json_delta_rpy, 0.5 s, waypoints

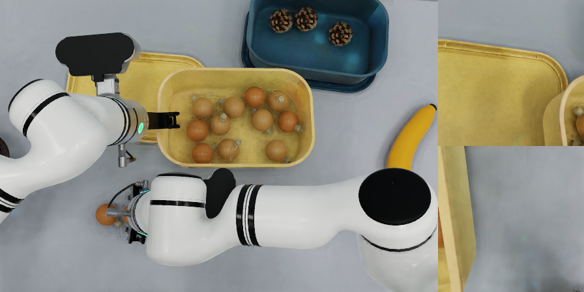R 265 120 26, 12 26 -96, -99 5 -11, 44. L 402 72 89, 30 -25 -92, -3 -97 25, 4. Camera 154 15 857, 26 -4 -96, -1 -100 4

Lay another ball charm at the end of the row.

{"right": {"position": {"x": 4.9, "y": -18.9, "z": 73.8}, "rotation": {"roll": -0.5, "pitch": -0.2, "yaw": 0.6}, "grip": 0.70}, "left": {"rotation": {"roll": 0.0, "pitch": -0.1, "yaw": 0.0}, "grip": 0.00}}
